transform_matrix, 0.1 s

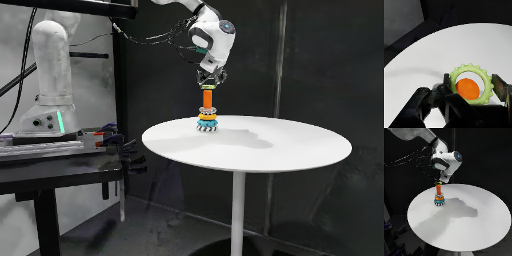R 644 121 216, 6 71 -71, 100 -9 0, 65. Camera 119 -1203 345, 31 92 -23, 95 -32 0
matrix: 0.067 0.996 0.062 0.644 0.703 -0.091 0.705 0.121 0.708 -0.004 -0.706 0.216; gripper: 0.065

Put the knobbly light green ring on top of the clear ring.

matrix: 0.065 0.996 0.061 0.643 0.705 -0.089 0.704 0.119 0.707 -0.003 -0.708 0.211; gripper: 0.025
